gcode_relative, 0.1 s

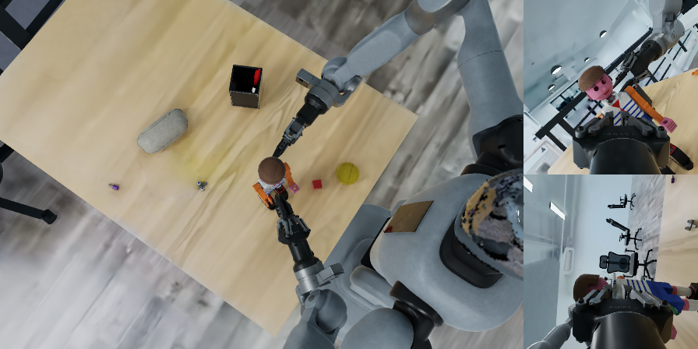R 412 -10 224, 6 100 -2, 6 -2 -100, 18. L 340 68 211, 82 -57 -7, -46 -59 -66, 13. Camera 251 250 1356, 14 -18 -97, -82 -57 -1

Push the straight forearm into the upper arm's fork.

T1 G91 G1 X-0.4 Y-6.4 Z-1.9 A-2.1 B-3.6 C0.3 S18.9
T2 G91 G1 X-1.1 Y6.1 Z7.3 A-1.4 B3.2 C-1.2 S12.4
